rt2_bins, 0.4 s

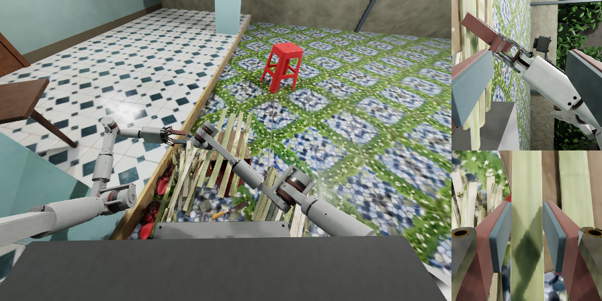R 662 58 428, 59 -11 -80, -24 -97 -4, 25. L 638 185 529, 2 -99 -13, -4 -13 99, 59. Base. Camera 117 0 1094, 61 -2 -79, -2 -100 2

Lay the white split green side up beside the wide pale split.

0 132 124 118 124 128 127 228 128 128 128 128 128 128 58 128 128 128
